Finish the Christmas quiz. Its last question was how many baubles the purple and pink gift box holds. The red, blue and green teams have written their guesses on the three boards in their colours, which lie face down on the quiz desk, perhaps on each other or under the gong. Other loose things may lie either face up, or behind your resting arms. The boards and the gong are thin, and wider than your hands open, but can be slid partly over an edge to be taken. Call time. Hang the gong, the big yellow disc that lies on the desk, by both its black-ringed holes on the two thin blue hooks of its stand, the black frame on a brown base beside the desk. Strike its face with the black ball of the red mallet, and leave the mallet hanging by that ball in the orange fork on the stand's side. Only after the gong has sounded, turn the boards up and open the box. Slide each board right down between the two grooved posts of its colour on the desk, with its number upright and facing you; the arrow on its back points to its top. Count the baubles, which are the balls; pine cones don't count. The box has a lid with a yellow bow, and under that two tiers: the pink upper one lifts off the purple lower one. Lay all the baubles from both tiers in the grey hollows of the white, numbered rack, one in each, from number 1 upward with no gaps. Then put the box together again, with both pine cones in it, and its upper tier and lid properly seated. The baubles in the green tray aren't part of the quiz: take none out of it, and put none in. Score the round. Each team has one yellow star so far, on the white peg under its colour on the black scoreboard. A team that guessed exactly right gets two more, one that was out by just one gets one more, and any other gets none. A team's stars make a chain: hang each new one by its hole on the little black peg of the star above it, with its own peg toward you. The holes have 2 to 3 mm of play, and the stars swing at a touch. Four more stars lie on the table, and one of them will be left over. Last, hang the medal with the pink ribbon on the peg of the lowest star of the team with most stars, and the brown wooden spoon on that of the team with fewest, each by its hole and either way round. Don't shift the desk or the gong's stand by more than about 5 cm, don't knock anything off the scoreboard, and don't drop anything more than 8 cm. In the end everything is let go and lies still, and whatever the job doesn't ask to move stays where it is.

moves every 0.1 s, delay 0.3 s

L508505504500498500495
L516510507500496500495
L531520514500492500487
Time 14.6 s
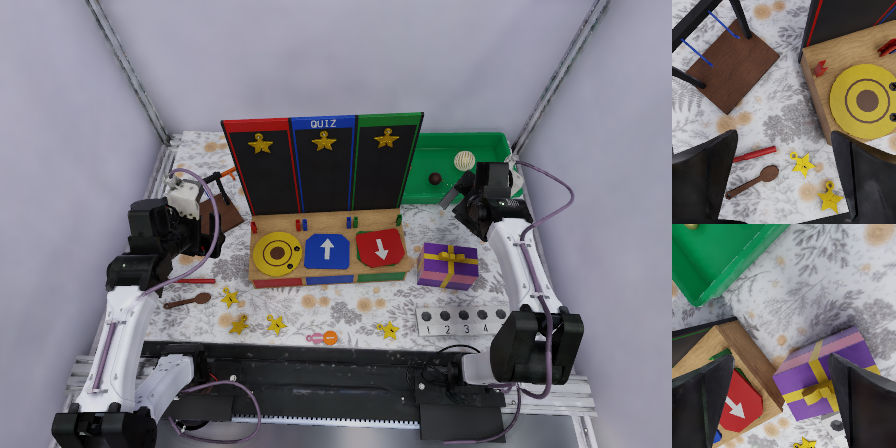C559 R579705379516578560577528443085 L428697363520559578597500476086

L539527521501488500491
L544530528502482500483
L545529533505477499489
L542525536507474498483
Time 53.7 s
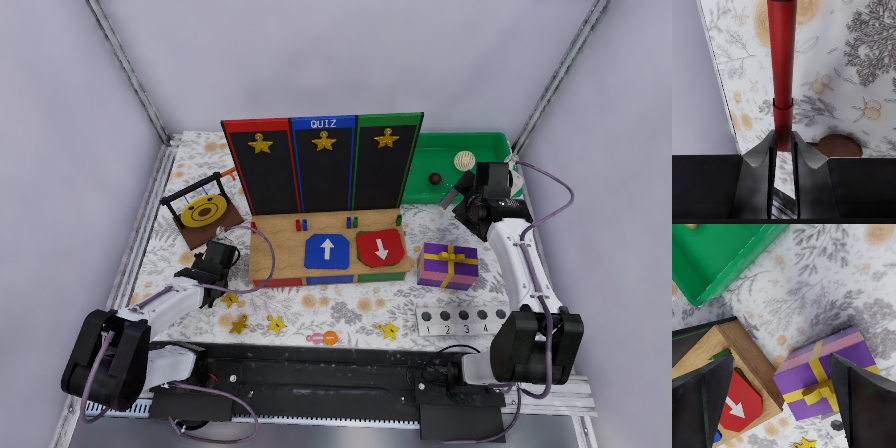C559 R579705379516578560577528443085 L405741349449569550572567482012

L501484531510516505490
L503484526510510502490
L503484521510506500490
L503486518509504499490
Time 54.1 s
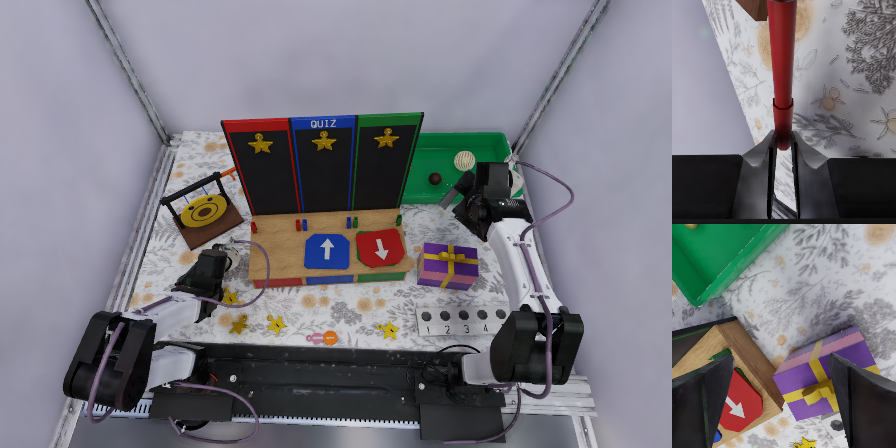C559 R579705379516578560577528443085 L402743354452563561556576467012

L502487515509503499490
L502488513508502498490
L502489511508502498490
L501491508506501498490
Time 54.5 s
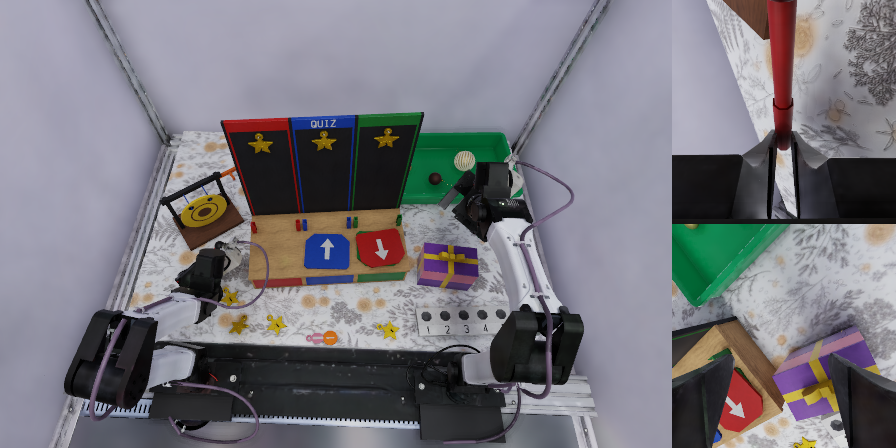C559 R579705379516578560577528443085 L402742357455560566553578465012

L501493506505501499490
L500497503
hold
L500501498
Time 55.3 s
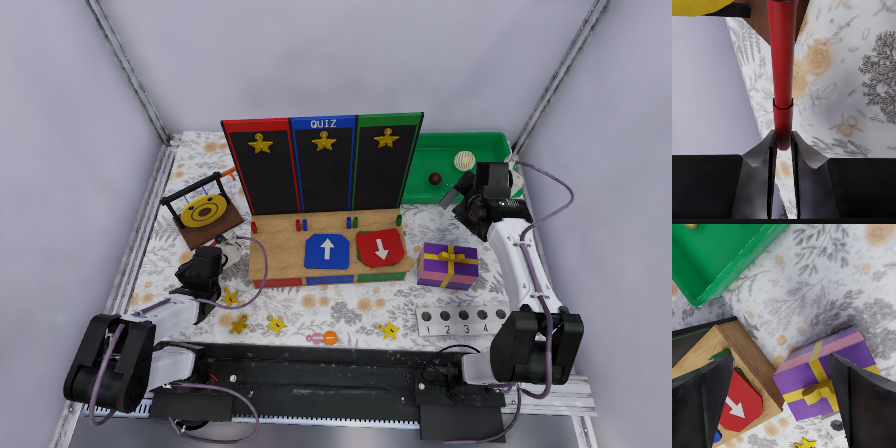C559 R579705379516578560577528443085 L403739360457556571554579470012

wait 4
L487503513
L475504529
L453503561
L440494592503502500490
L463483580509505500490
L491479548511508500490
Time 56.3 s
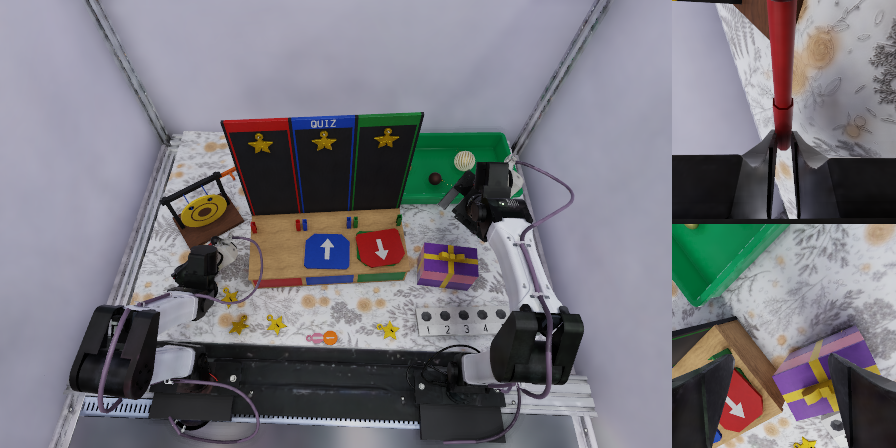C559 R579705379516578560577528443085 L396745361453562563555576466013

L530485492508509501490
L551493458504507500490
L551493450504504500490
L540492453504499500490
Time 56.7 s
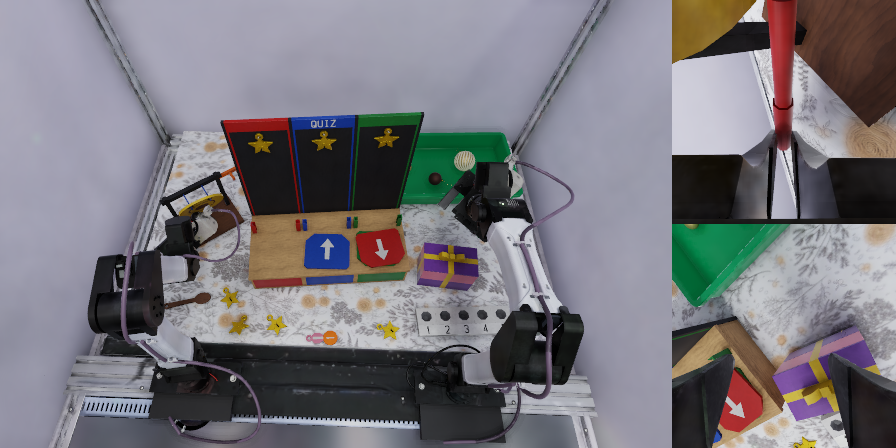C559 R579705379516578560577528443085 L387743377454559566555577469013

L518495471503495500490
L504501481500493500490
L495504489499493500490
L494504493499494500490
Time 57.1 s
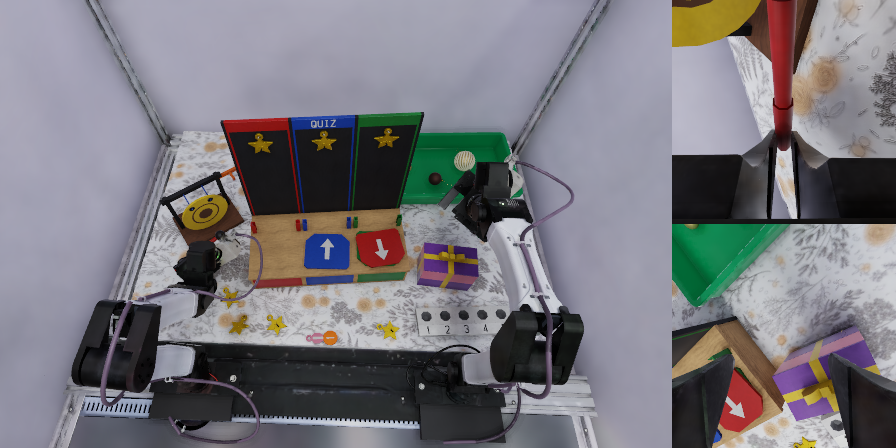C559 R579705379516578560577528443085 L402740364461556573551579466013

L496503496500496500490
L497502497500496500490
L497502497500497500490
L498501498
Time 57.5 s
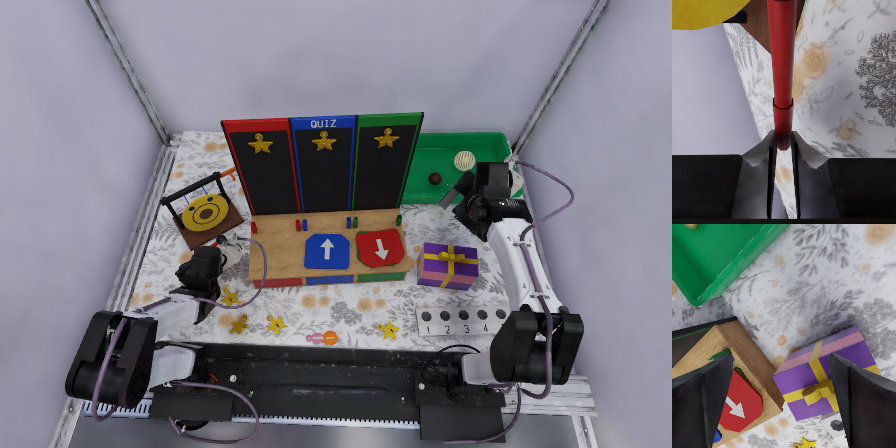C559 R579705379516578560577528443085 L403740361459556571553579468012

hold
hold
hold
hold
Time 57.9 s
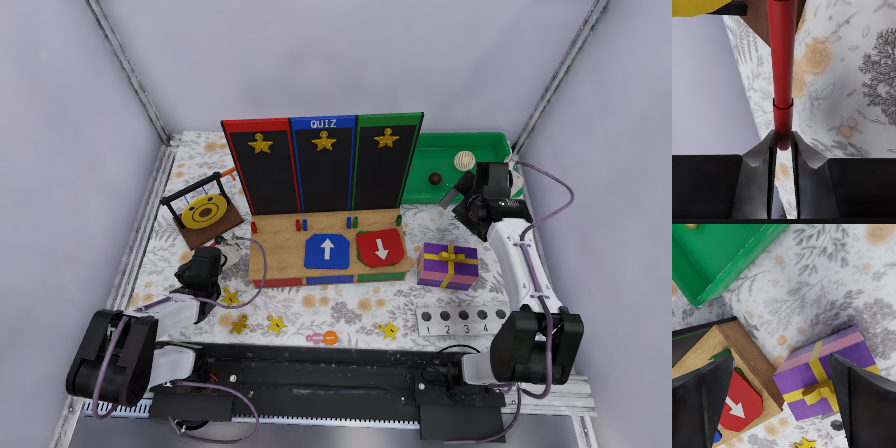C559 R579705379516578560577528443085 L402740361457556570553579470013

hold
hold
hold
hold
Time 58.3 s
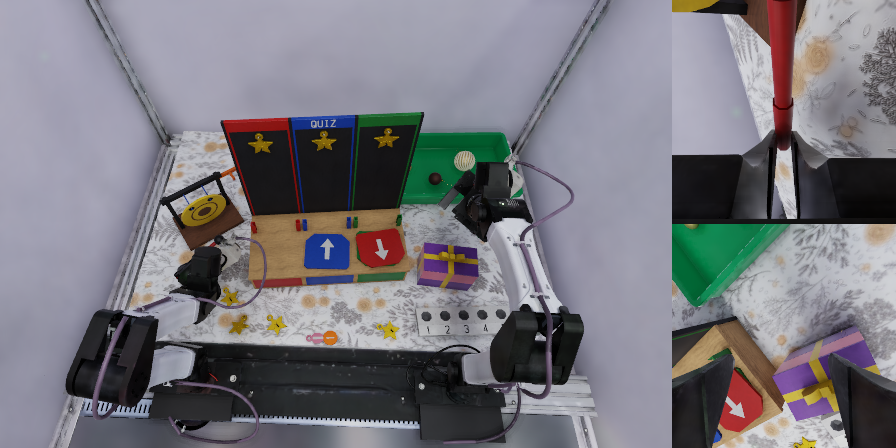C559 R579705379516578560577528443085 L402740360457556570553579470013

hold
hold
hold
hold
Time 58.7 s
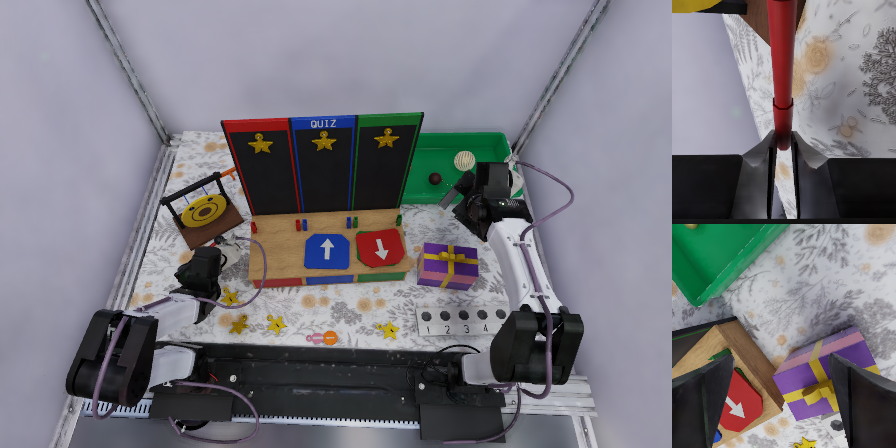C559 R579705379516578560577528443085 L402740360457556570553579470012

hold
hold
hold
hold
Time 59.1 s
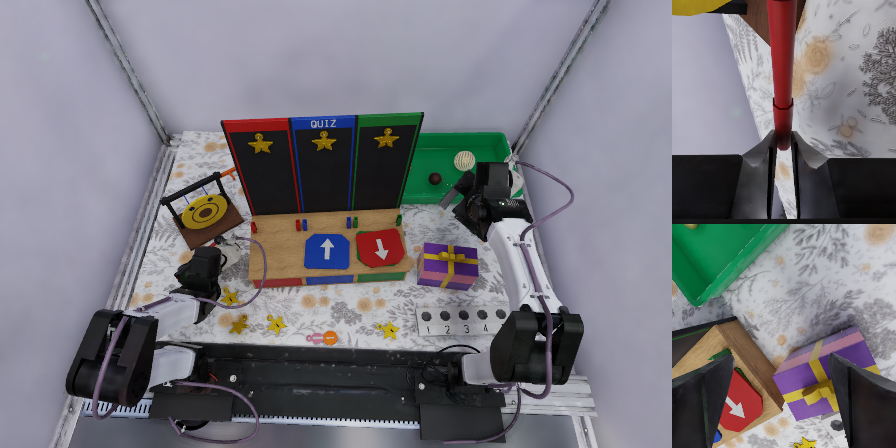C559 R579705379516578560577528443085 L402740360457556570553579470012

hold
hold
hold
hold
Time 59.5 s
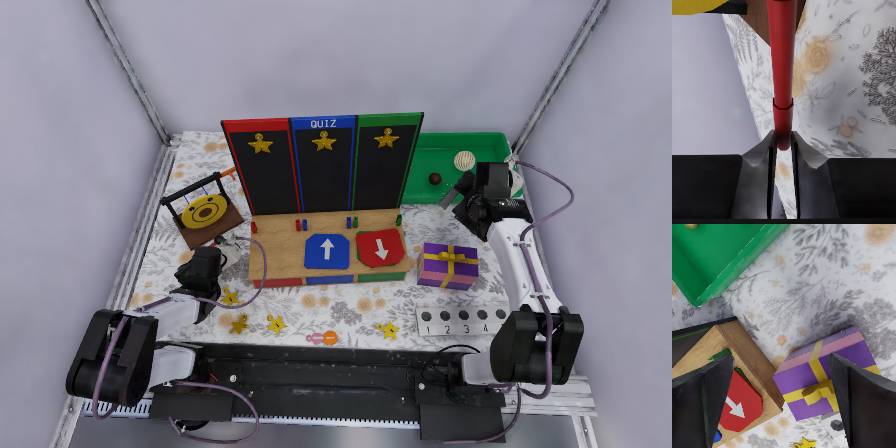C559 R579705379516578560577528443085 L402740360457556570553579470013

hold
hold
hold
hold
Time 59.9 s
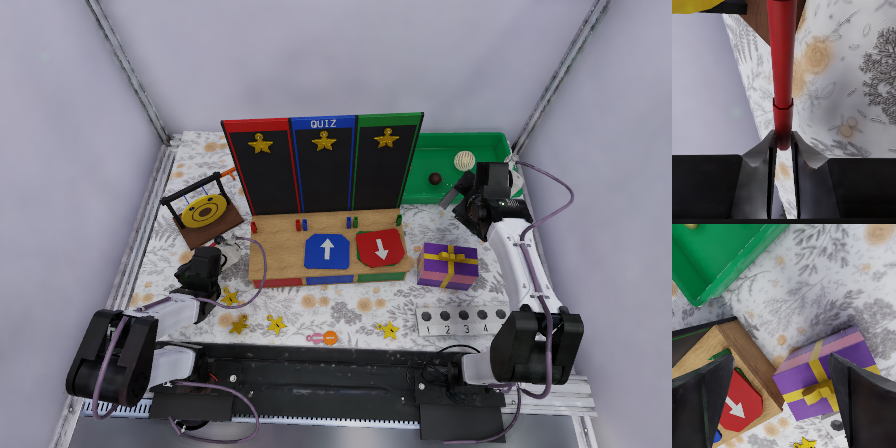C559 R579705379516578560577528443085 L402740360457556570553579470013

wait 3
L503497497500495497490
L506494494501489493490
L510489491502480488490
L514481493505472485490
L515480493507467483490
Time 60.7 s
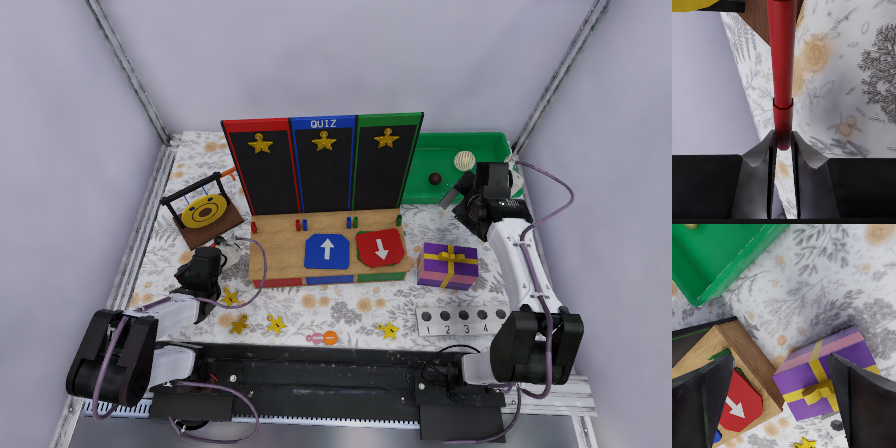C559 R579705379516578560577528443085 L402742358456559567555577468013

L513485487505464482490
L511492482503463482490
L511495481501462482490
L512495483502462483490
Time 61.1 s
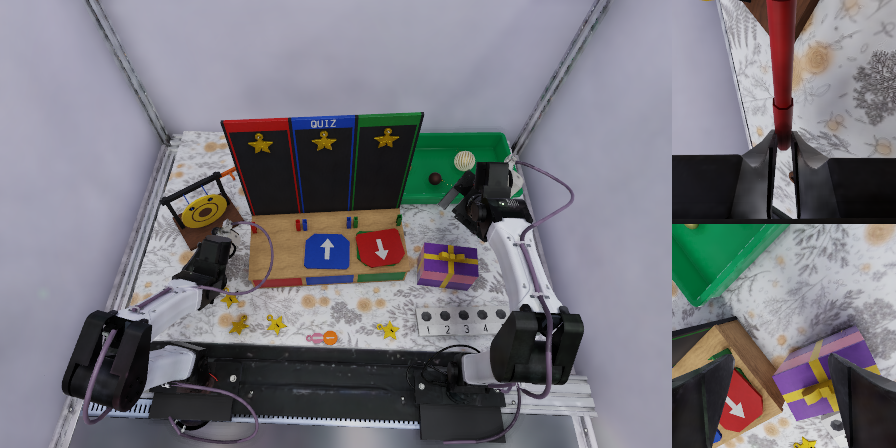C559 R579705379516578560577528443085 L407736359452563561570569484013

L513493486502463483490
L515494488503463483490
L517496489502464482490
L519497491502464481490
